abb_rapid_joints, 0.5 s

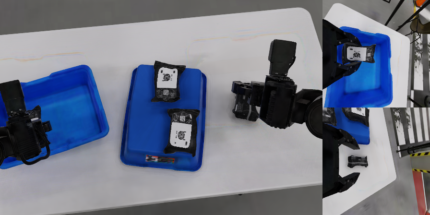R joints -31 -57 37 -105 -110 36 -64, 514 -310 149, 51 -13 -85, -24 -97 0, 89. L joints -49 57 -69 -100 116 25 69, 476 315 82, 37 25 -89, 28 -95 -15, 60. Camera 146 -15 1016, 36 -4 -93, -10 -100 0
T_ROB_R: MoveAbsJ [-30.6,-56.7,36.8,-105.2,-109.9,36.1,-64.1], vmax, fine, tool0;
T_ROB_R: g_MoveTo 89.4;
T_ROB_L: MoveAbsJ [-48.9,57.1,-68.9,-100.2,116.5,24.8,68.7], vmax, fine, tool0;
T_ROB_L: g_MoveTo 60.4;

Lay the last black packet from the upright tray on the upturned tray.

T_ROB_R: g_MoveTo 89.7;
T_ROB_L: MoveAbsJ [-51.0,47.6,-66.6,-109.7,121.2,25.6,84.4], vmax, fine, tool0;
T_ROB_L: g_MoveTo 19.0;
